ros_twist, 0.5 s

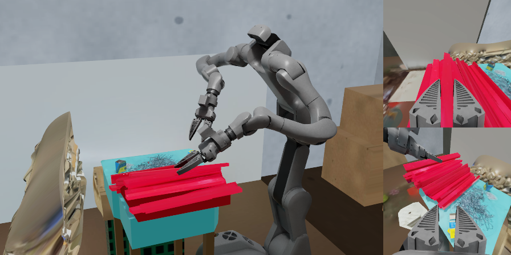R 334 -16 143, 51 47 -72, 70 -71 4, 56. L 525 280 145, 85 -8 -52, -10 -99 -1, 40. Camera 992 1679 865, -33 -88 -34, -94 35 0

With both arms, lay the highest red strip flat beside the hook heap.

right_twist: {linear: {x: -0.001, y: 0.101, z: 0.041}, angular: {x: 0.30, y: -0.35, z: -0.12}}
right_gripper: {position: 0.063}
left_twist: {linear: {x: -0.001, y: 0.005, z: 0.002}, angular: {x: 0.00, y: 0.00, z: 0.48}}
left_gripper: {position: 0.000}
